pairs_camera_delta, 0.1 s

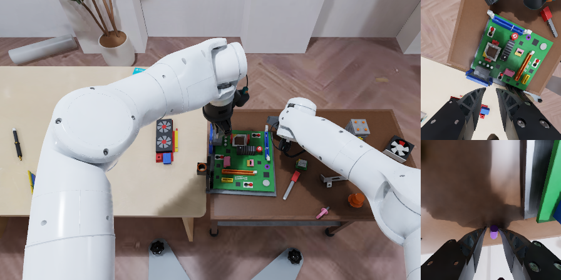R 262 -45 955, 19 5 98, -93 -31 19, 29. L 18 -28 808, 0 51 86, 34 81 -48, 26. Camera 814, 0 -51 -86

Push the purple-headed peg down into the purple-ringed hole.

R: position x=+2 y=+1 z=+5 rotation rx=-0.2 ry=+0.1 rz=-0.1 grip=-3 | L: position x=+0 y=+0 z=+0 rotation rx=+0.0 ry=+0.0 rz=+0.0 grip=-1
